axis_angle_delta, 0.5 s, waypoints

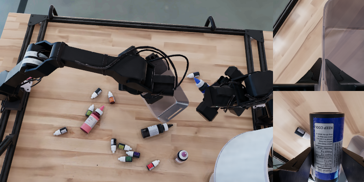R 46 -233 114, 43 28 -86, -79 57 -21, 32. L 86 -4 148, 62 -10 -78, -66 -60 -45, 3. Camera -306 -2 912, 38 2 -92, 8 -100 1

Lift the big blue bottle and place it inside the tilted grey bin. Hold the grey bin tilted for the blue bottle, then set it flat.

right position: -2.8 9.8 1.0; rotation: 0.90 -0.43 -0.01 22.7; gripper: 0.0
left position: -0.1 -0.1 -0.1; rotation: 0.77 0.62 0.16 0.3; gripper: 0.0
